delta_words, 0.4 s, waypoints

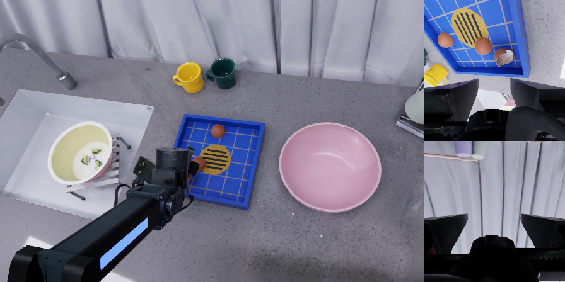R 266 565 61, 13 5 99, -99 1 13, 84. L -230 717 292, -17 83 53, -53 38 -76, 43. Camera 850, -18 87 46, 98 21 0

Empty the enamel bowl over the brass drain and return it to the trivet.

L left 133 down 20 away 21 tipaway 3 ccw 30 tipright 2 open 1
